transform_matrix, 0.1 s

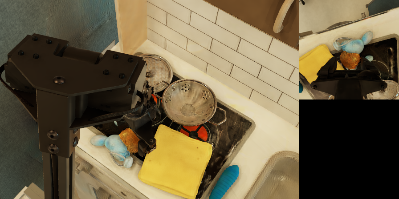R 248 103 27, 1 1 -100, 27 96 1, 56. Camera 7 -114 690, 41 31 -86, 61 -79 0
matrix: -0.963 0.268 0.011 0.248 0.268 0.963 0.008 0.103 -0.009 0.010 -1.000 0.027; gripper: 0.056

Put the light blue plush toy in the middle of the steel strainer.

matrix: -0.962 0.274 0.002 0.247 0.274 0.962 0.003 0.103 -0.001 0.003 -1.000 0.023; gripper: 0.014
